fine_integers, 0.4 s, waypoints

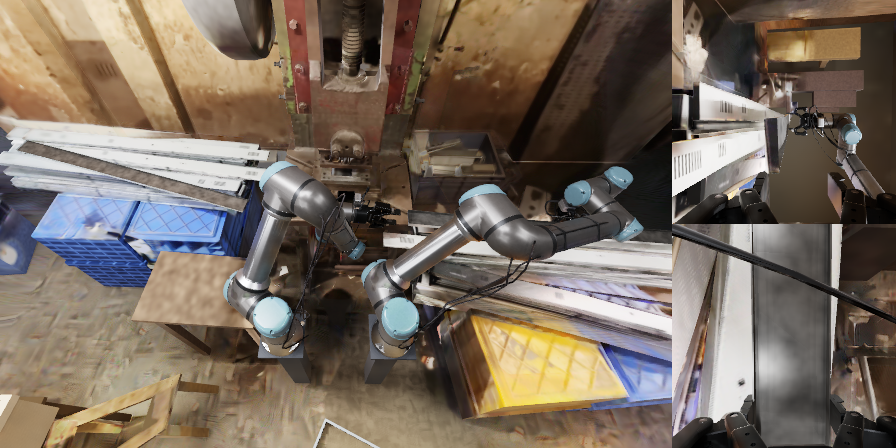R 390 -880 131, 0 6 -100, 100 -3 0, 69. L 393 -225 201, -4 -99 -10, 0 -10 99, 61. Camera -330 -10 1208, 57 1 -82, 1 -100 -1
38955,-88009,13111,-22240,-21540,-727,6889,39263,-22485,20101,16738,-362,-318,6066

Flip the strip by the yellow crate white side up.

37361,-91725,13708,-21968,-21444,-1081,2908,39129,-26066,19303,16714,-382,-291,6021
